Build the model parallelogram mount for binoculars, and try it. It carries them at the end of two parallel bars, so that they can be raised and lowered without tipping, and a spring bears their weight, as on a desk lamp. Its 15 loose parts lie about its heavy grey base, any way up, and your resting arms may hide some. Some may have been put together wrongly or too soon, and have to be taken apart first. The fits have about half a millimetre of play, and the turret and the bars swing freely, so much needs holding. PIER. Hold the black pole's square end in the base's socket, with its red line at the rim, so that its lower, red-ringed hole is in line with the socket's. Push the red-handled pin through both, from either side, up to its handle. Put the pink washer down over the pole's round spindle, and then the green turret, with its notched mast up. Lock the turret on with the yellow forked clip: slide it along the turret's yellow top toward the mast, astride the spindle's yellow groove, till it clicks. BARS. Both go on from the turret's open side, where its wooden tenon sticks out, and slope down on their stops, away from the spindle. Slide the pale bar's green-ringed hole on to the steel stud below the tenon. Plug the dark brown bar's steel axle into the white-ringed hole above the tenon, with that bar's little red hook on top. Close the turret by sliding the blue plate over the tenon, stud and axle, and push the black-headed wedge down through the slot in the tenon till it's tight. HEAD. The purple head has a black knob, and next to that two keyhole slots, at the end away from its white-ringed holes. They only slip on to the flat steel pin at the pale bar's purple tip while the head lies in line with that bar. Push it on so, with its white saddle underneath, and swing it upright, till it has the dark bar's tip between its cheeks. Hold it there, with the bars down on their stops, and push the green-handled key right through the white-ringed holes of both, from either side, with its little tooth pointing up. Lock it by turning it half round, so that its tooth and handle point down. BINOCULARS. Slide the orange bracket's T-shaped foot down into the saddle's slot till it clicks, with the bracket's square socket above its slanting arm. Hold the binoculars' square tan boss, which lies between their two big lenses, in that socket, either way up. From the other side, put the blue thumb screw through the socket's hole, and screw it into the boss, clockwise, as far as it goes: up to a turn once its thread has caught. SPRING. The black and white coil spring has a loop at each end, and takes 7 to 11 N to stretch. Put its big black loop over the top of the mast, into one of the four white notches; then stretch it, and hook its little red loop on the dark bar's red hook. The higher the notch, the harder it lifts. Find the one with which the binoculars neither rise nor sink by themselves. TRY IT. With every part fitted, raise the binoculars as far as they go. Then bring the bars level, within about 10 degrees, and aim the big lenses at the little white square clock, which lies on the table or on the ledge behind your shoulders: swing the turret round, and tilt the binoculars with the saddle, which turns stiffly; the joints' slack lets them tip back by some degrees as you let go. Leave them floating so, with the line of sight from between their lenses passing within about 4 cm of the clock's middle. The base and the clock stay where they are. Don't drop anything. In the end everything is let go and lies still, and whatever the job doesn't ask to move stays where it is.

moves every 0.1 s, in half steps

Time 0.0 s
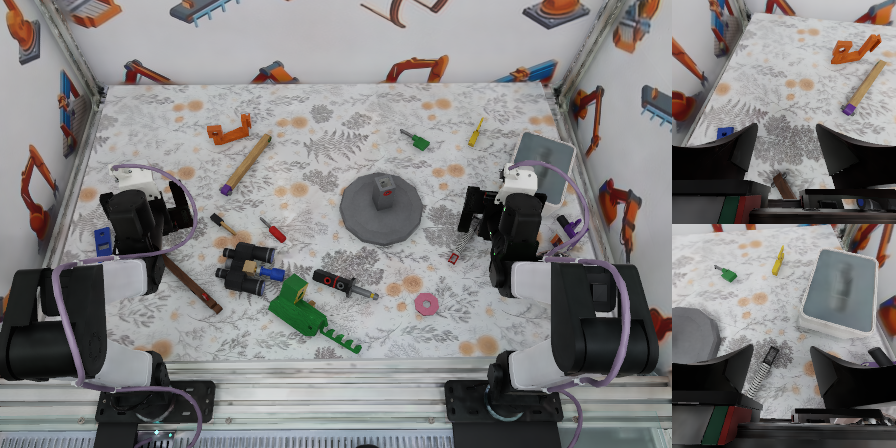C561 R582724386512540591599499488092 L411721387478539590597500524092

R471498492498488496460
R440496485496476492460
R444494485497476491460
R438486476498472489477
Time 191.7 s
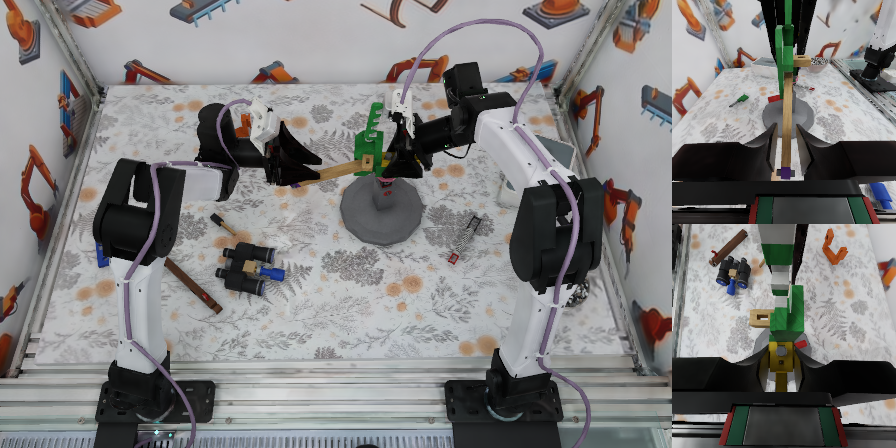C561 R525698394415552508509499600035 L495703397600498495495500400028

hold
hold
hold
hold
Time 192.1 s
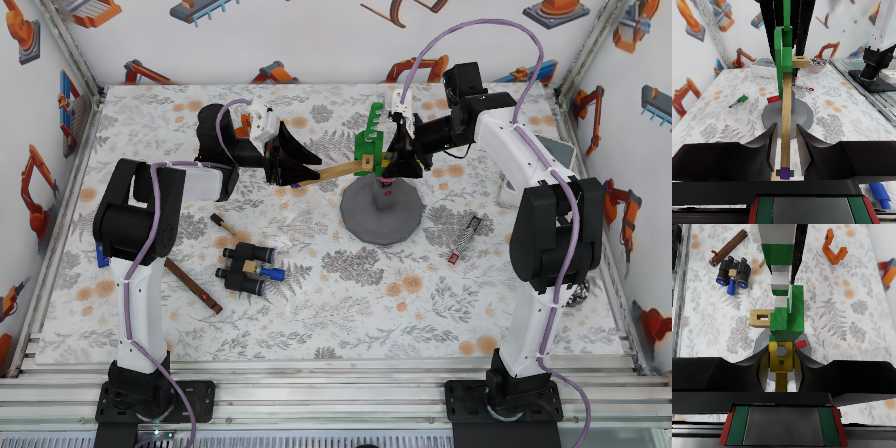C561 R525698394415552508509499600035 L495703397600498495495500400028

L484480501
L467458502
L465462498486492502512
L470480494471486504512
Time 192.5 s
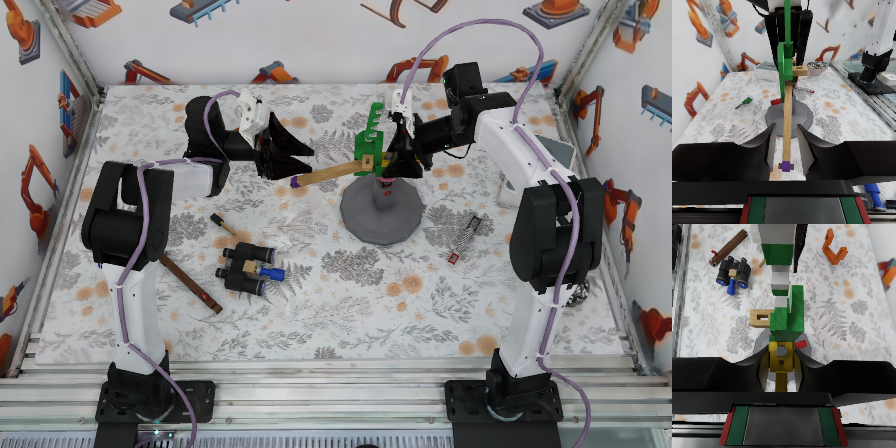C561 R525698394415552508509499600035 L490696397600497497497501400036

L484508489455480505508
L490526490444476507500
L490528498443470509500
L486520502444468510500
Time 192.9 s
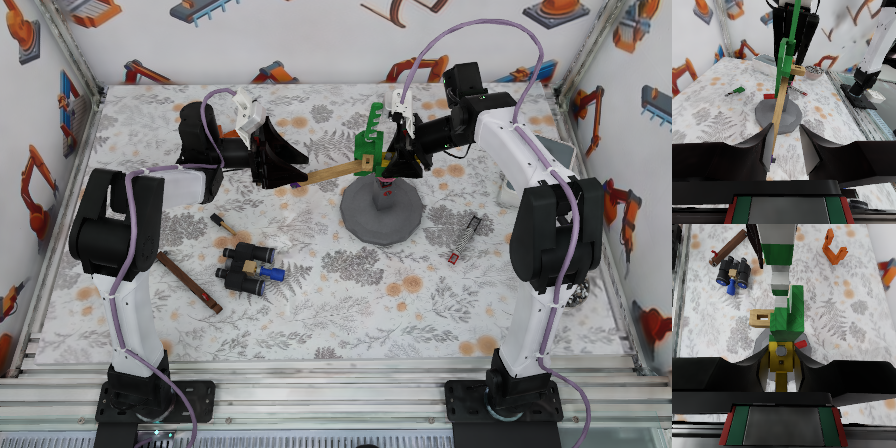C561 R525698394415552508509499600035 L489697393600500505505479402040

L485516504445466508500
L483520503444464510500
L482524502443464512500
L482526502445464513500
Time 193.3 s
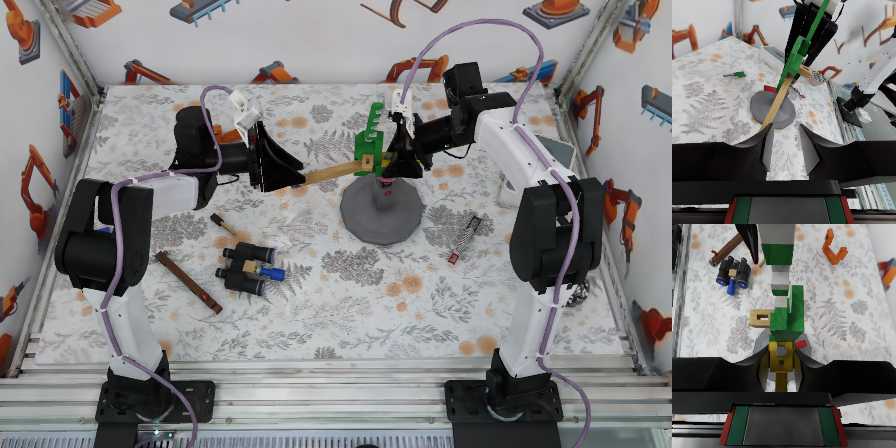C561 R525698394415552508509499600035 L487697392598506518519458411040

L480526501446464514500
L478530500446464514500
L480530498445462515500
L479532495447462517500
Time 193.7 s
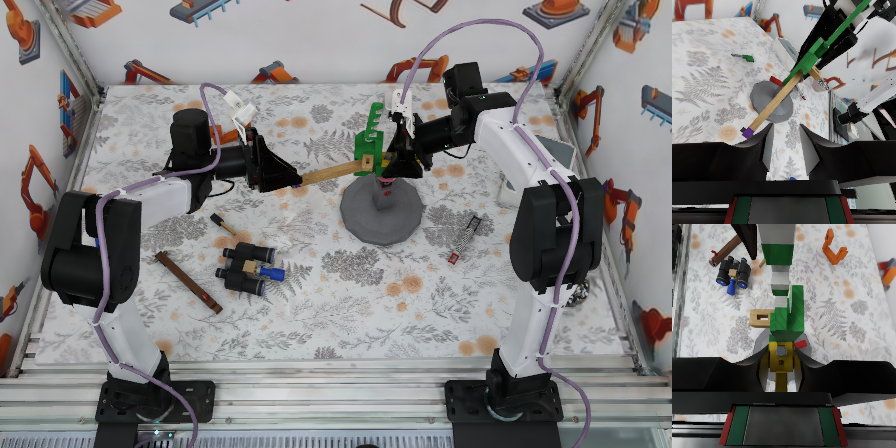C561 R525698394415552508509499600035 L484698390594517530534441427040

L479532492449462518500
L480532491449462518500
L479534488449462518500
L479534485449462521500
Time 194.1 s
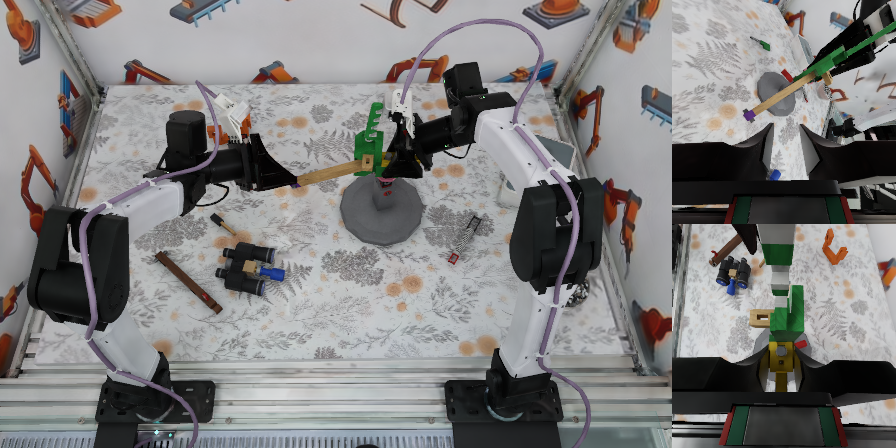C561 R525698394415552508509499600035 L481699390587528540547431445040

L482536480451462522500
L483534479452462523500
L482534477454462524500
L478532480456460525500
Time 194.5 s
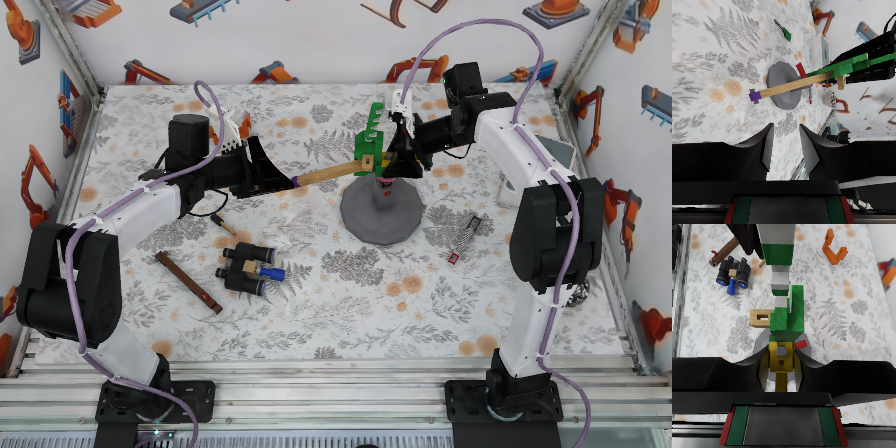C561 R525698394415552508509499600035 L478702386576546547562427472040

L478530480458460525500
L477524481462458527500
L475518483465458529500
L473512486469458530500
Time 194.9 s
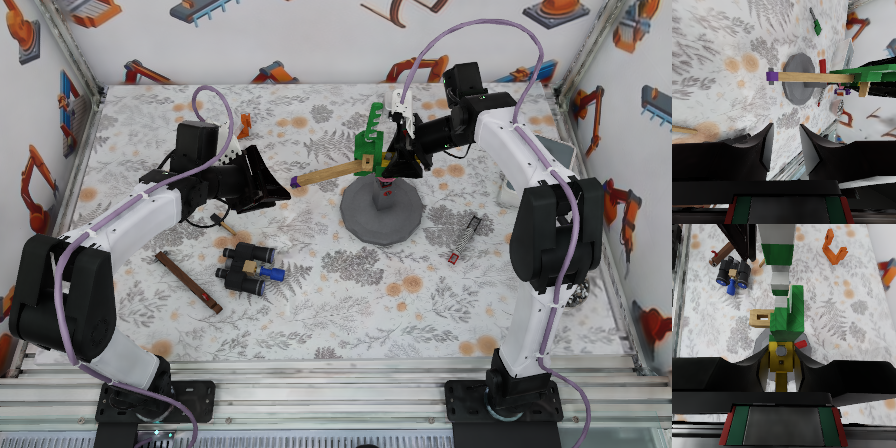C561 R525698394415552508509499600035 L475706381561563548573431498040

L470508487473456532500
L469506485474456533500
L467506484476454534500
L464506482479454537500
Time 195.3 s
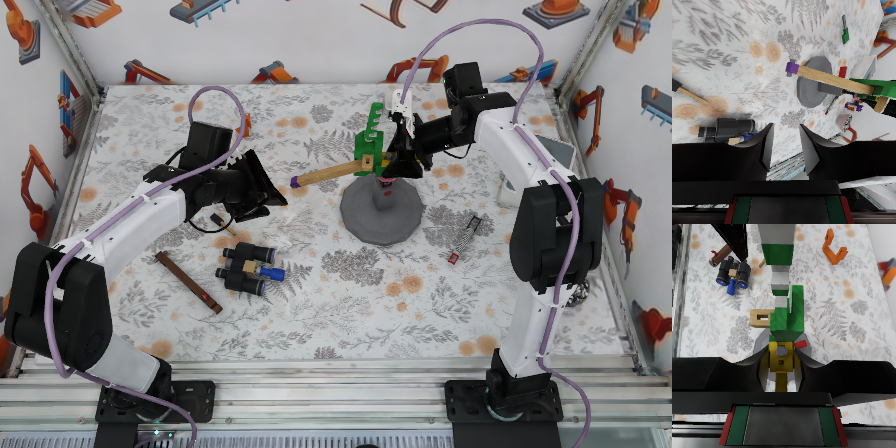C561 R525698394415552508509499600035 L473707378543576549579443521040

L460508480483454539500
L457508477484454540500
L454506478487454542500
L450506477491454545500
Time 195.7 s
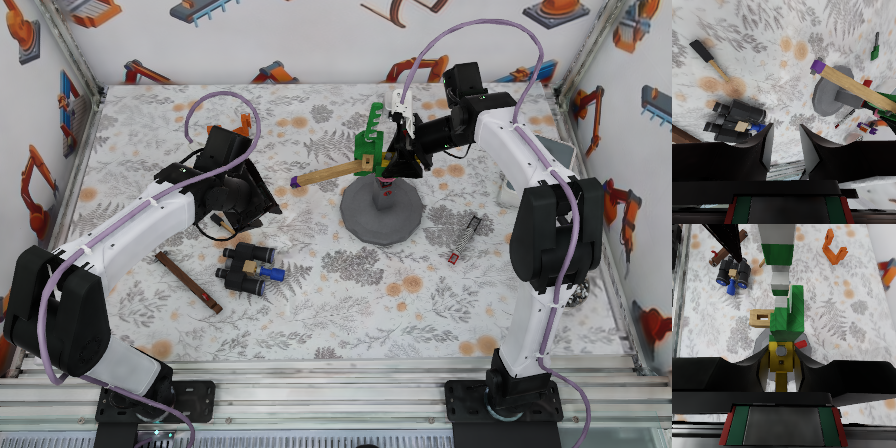C561 R525698394415552508509499600035 L470709373523585548581456538040

L448504476496456548500
L445504474497456549500
L441506473502458553500
L436506473507458553500
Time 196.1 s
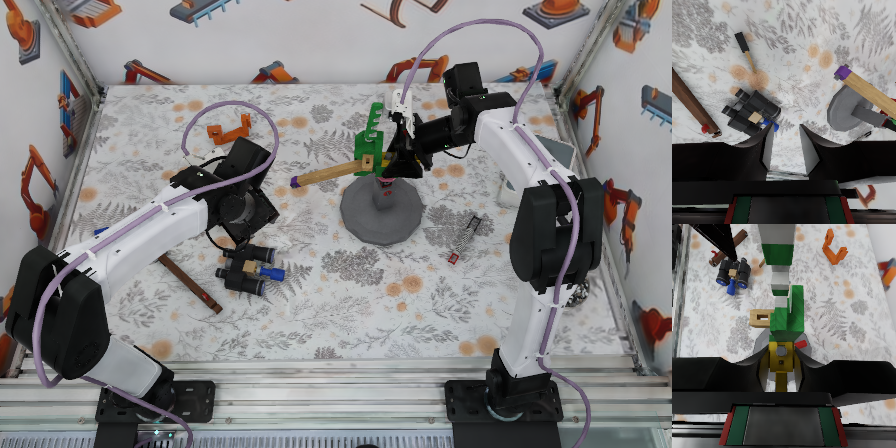C561 R525698394415552508509499600035 L466710368499588547580472554040

L431510469510460556500
L426514466512462557500
L417522462514466561500
L409530456516468565500
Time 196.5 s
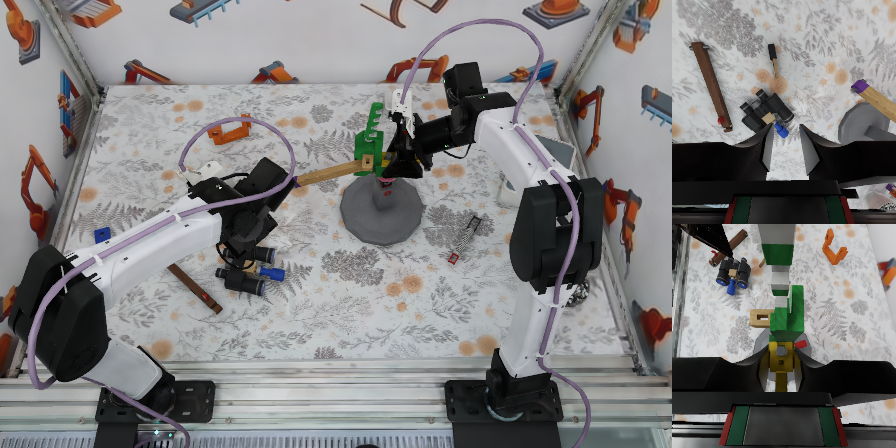C561 R525698394415552508509499600035 L460712363472582551573483566040

L398536451517474566500
L394536453522478566500
L412522468518484554500
L415516475518490547500
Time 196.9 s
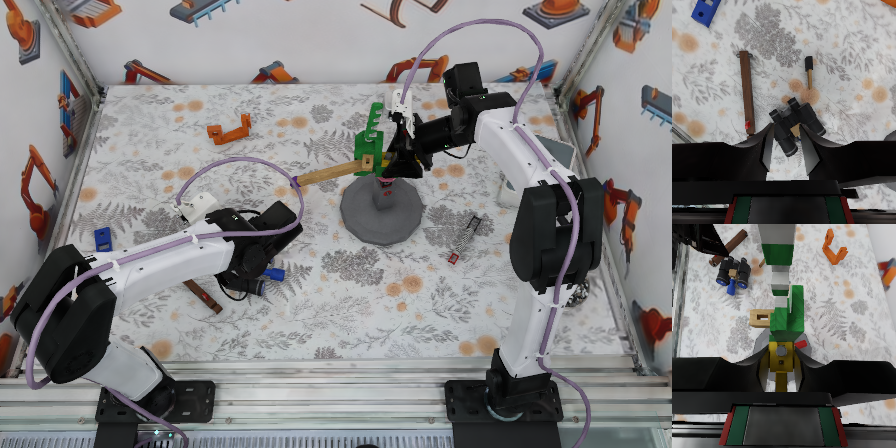C561 R525698394415552508509499600035 L449719356451570552568493573040

L419514480519494543500
L420520476516498540500
L434510486519500533500
L458494500517502524500
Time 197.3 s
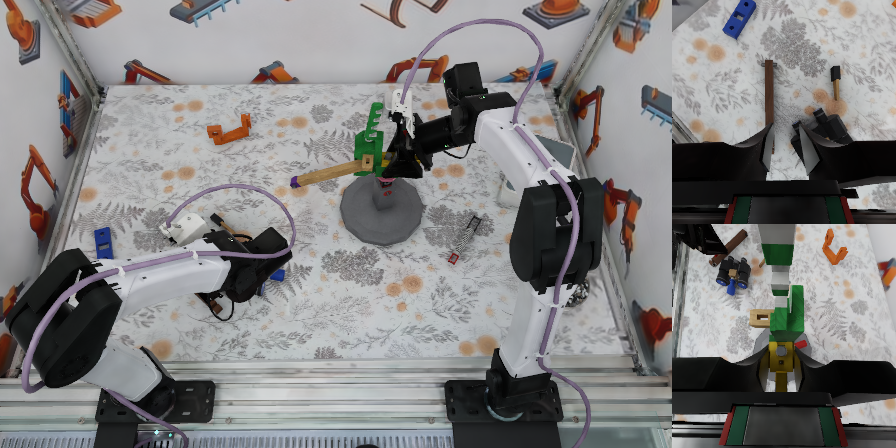C561 R525698394415552508509499600035 L439725350442562552566498575040

L465492505514502522500
L468494504512504521500
L463498501510504521500
L464496499507504522500
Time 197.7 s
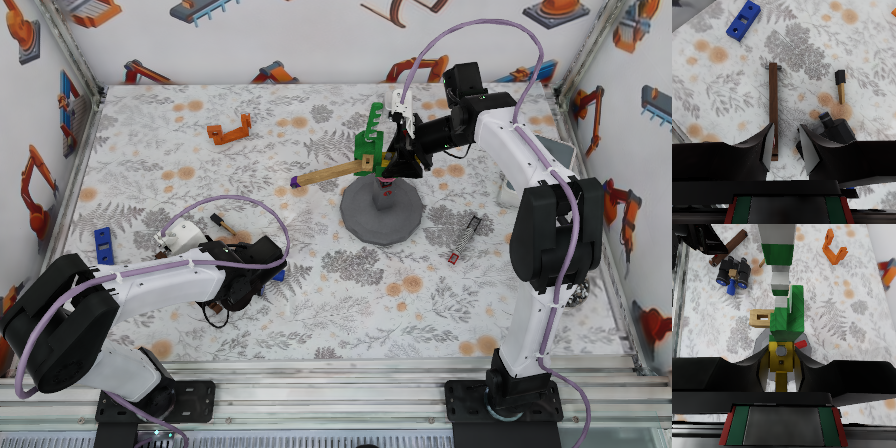C561 R525698394415552508509499600035 L437727350441559555566495575040

L466494503505504521500
L464494502504504522500
L461494500501504523500
L464494499501504523500
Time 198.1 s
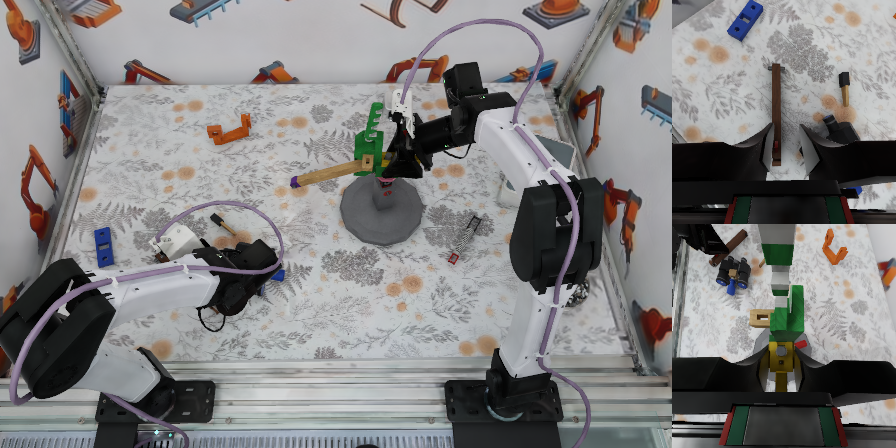C561 R525698394415552508509499600035 L435728350441558556565493576040

L468492500501504523500
L473490501501504523500
L474486502500504524500
L474486502500504524500
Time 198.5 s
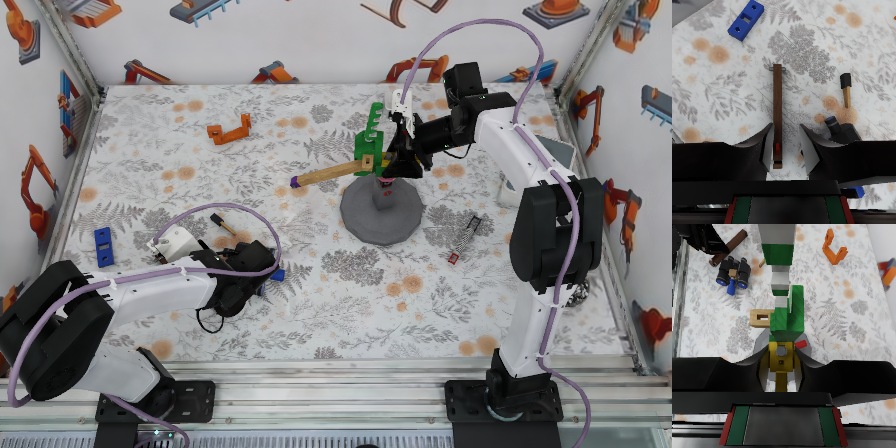C561 R525698394415552508509499600035 L434729350441558556565493576040

L476486500498504523500
L476486500498504523500
L477488498498504520500
L480492498497504518500
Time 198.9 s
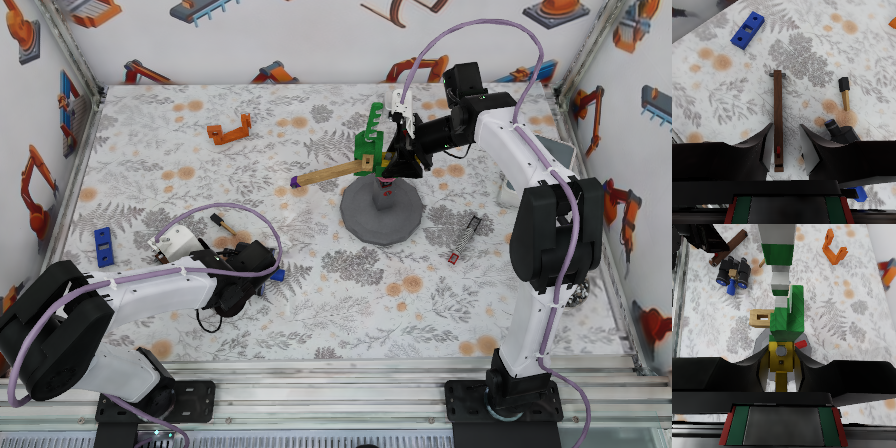C561 R525698394415552508509499600035 L433727350439554558566495575040

L483496496495502514500
L489500495496500509500
L493502495497500505500
L498502496
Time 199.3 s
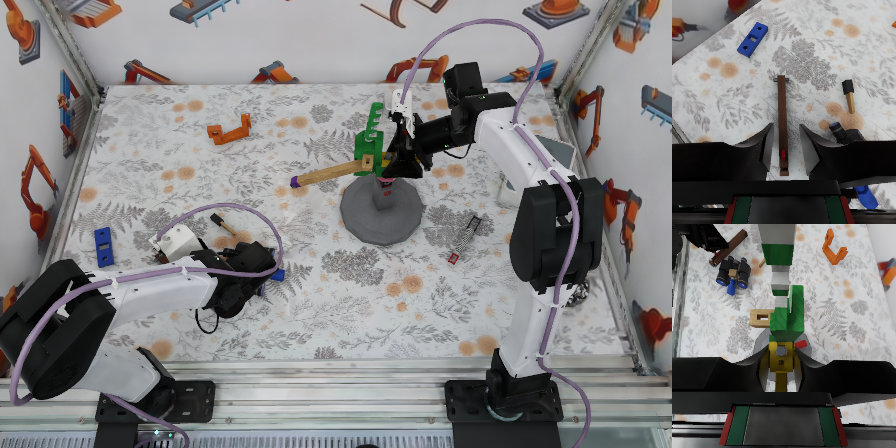C561 R525698394415552508509499600035 L431727350437551558567499574040

hold
hold
hold
hold
L491514506500498500500
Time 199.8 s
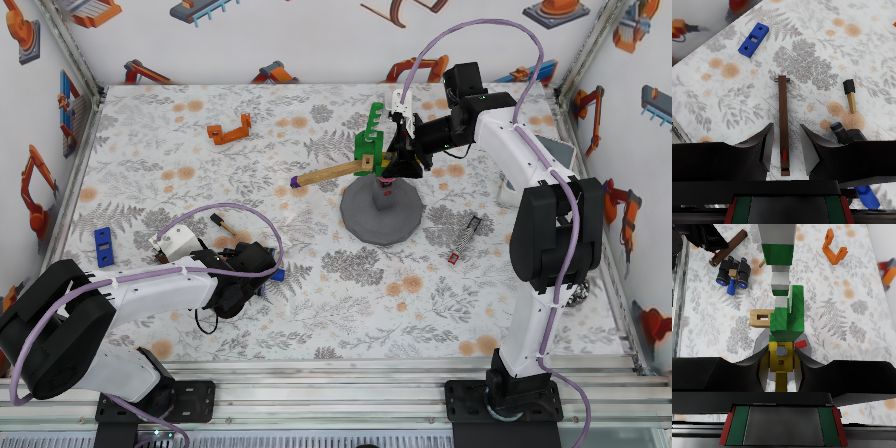C561 R525698394415552508509499600035 L430727350436551557567500574040

L481526513
L484524513500496500500
L491522520
L499520526505500496500
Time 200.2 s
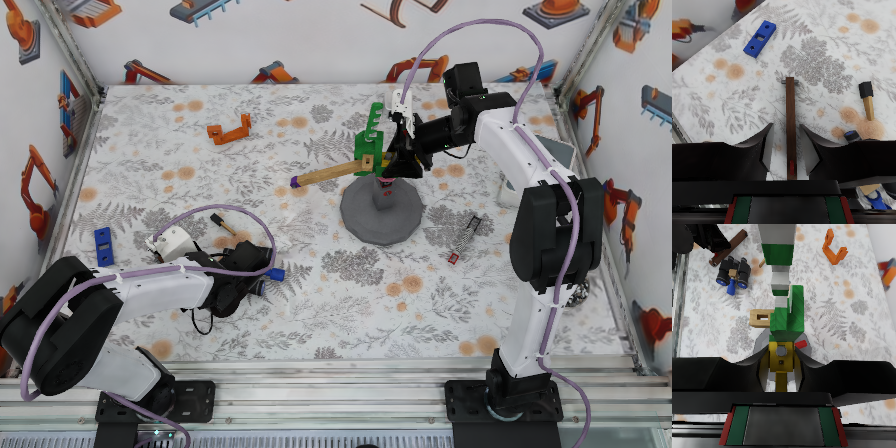C561 R525698394415552508509499600035 L426730350433551554565504576040

L494522525505500496500
L498516523505500496500
L503512524508502496500
L504510525509502494500
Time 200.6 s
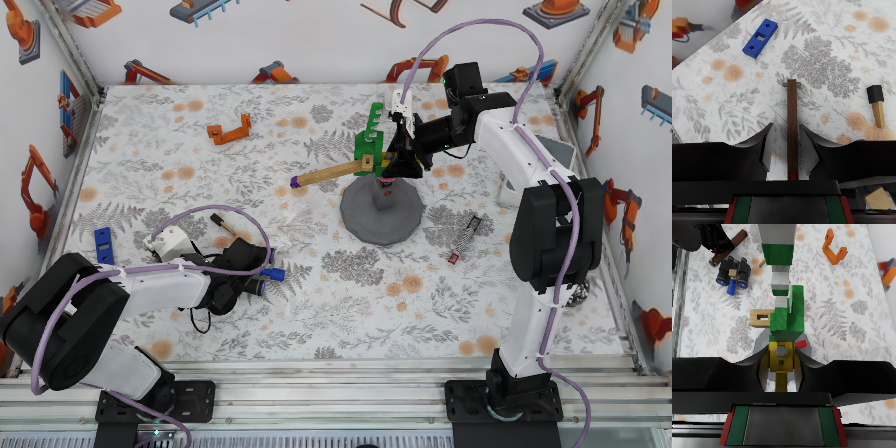C561 R525698394415552508509499600035 L424733351432551553564505576040

L501510523506502495500
L501510523506502495500
L503510524506502495500
L504512522507502493500
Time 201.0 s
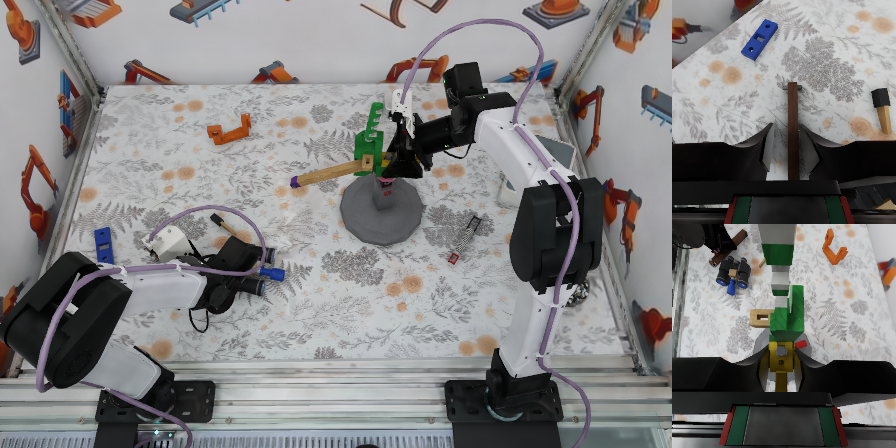C561 R525698394415552508509499600035 L422735353432550554564505577040

L507508522507502493500
L509508516505502493500
L512508511503502492500
L511508508503502492500
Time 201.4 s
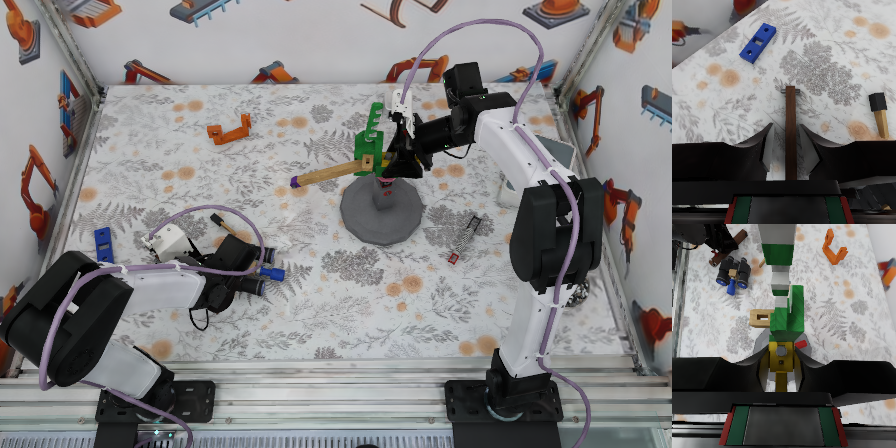C561 R525698394415552508509499600035 L422735354432549554564504577040

L511508508503502492500
L511508508503502492500
L510508507500502493500
L509508504500502493500
L507506500499502494500
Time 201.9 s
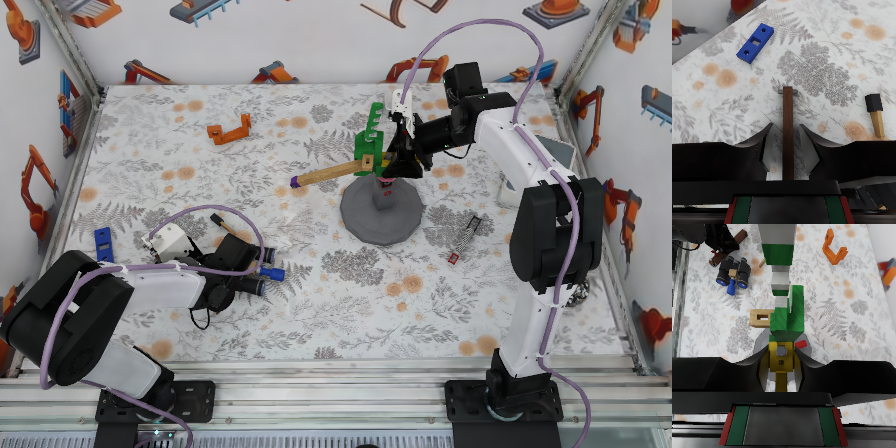C561 R525698394415552508509499600035 L422735355433549555564502577040

L506506499
L504506498
L504506498
L503506495
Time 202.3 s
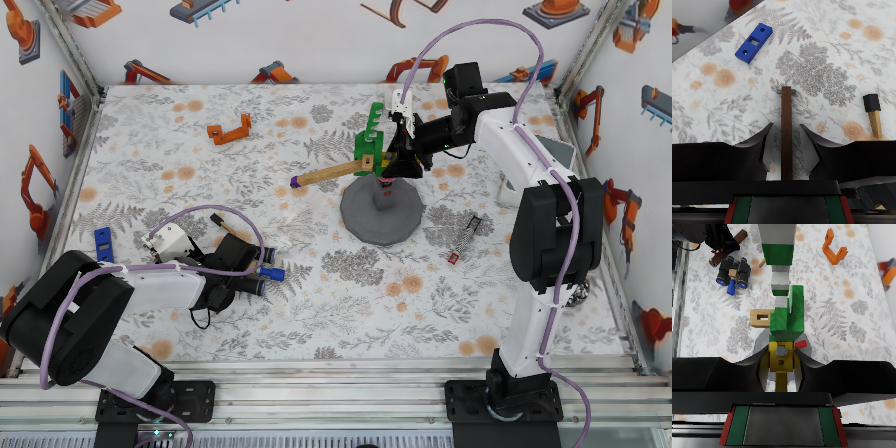C561 R525698394415552508509499600035 L422735355433549556565501576040

L503506495
L503506495
L503506495
L503506495
L503506495
L503506495497500498460
L503506495497500498460
L502504494497500498478
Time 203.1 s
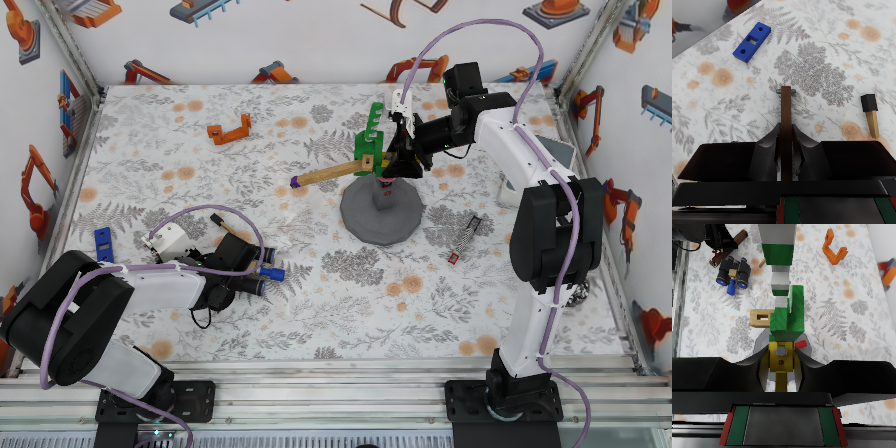C561 R525698394415552508509499600035 L423735356434549556565500576015

L500504493496500499485
L499504494496500499485
L499504494496500499485
L499504494
L499504494
L499504494
L499504494
L499504494
L499504494
L499504494
L499504494
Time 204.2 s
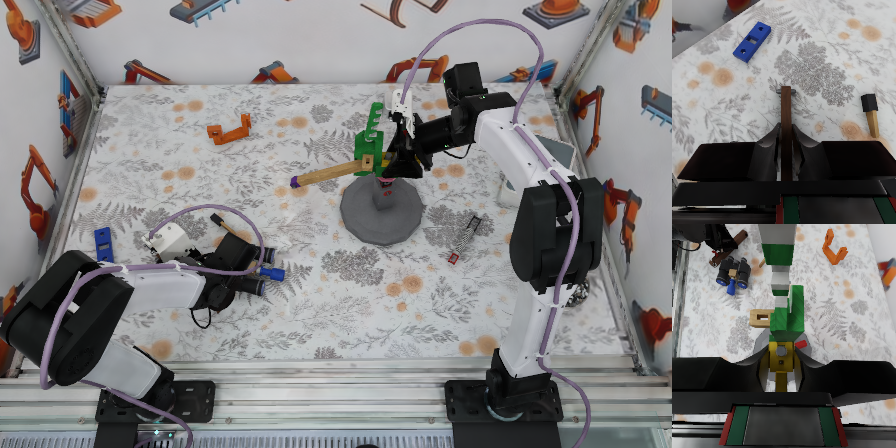C561 R525698394415552508509499600035 L423735356434549556565500576015

L499502494
L499504494
L498504496
L498504496
L498502496
L498492496
L498480496
L498470496
L500460500
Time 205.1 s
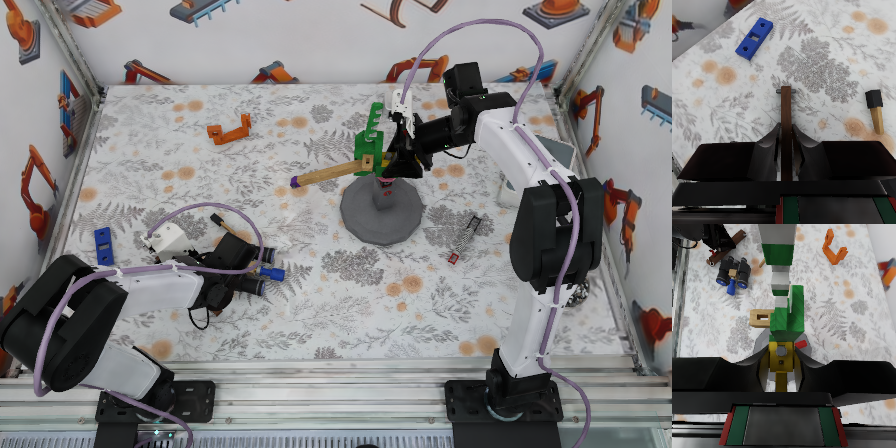C561 R525698394415552508509499600035 L423735354434552554565503576016

L507452505497506491490
L513444506494514481490
L518436510492522473490
L523432516492528473490
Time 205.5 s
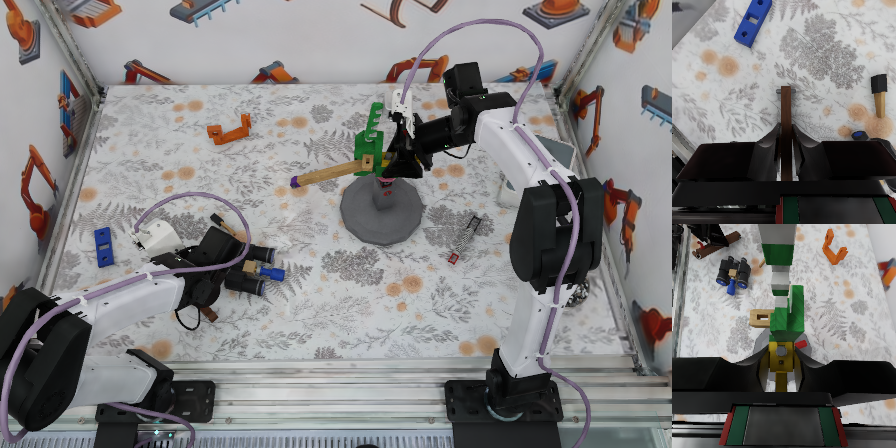C561 R525698394415552508509499600035 L424732349446568549570504571016

L527430524497532473490
L528428529501536474490
L527426531506538475490
L528424534508540474490
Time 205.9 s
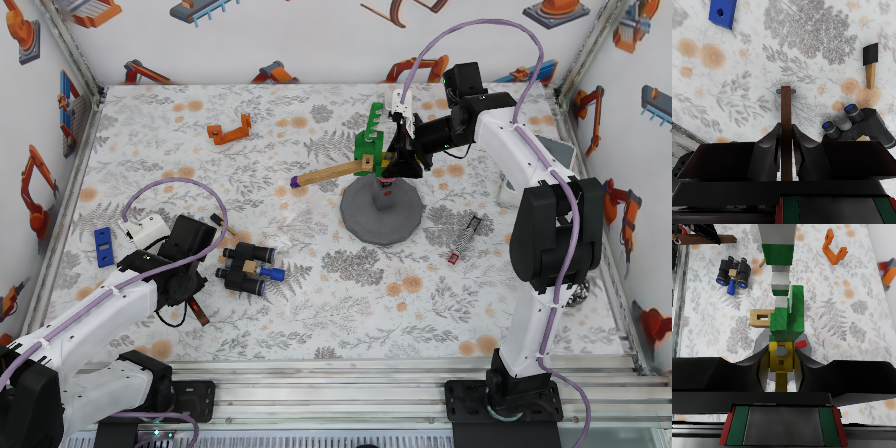C561 R525698394415552508509499600035 L428728345467583546580498560016

L529424539514544476490
L529422542517546475490
L530422545523548477490
L528420547529548476490
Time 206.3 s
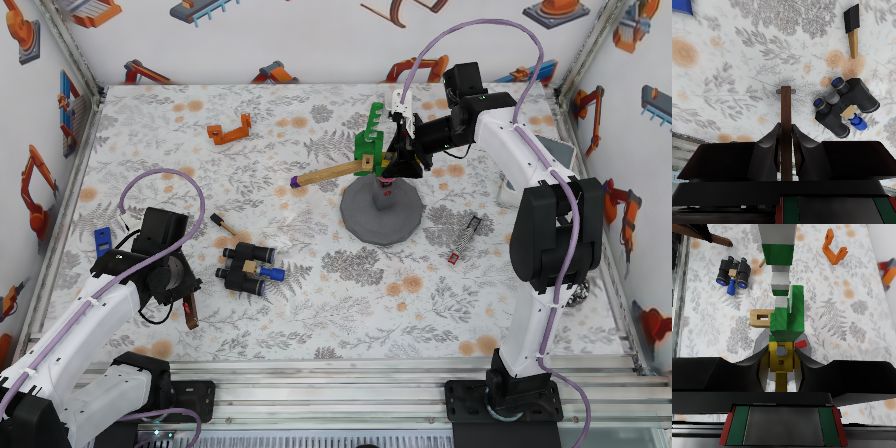C561 R525698394415552508509499600035 L432724342492590543589487544016

L530420548533548477490
L529420549537548479490
L529420552541550480490
L525420554543550481490
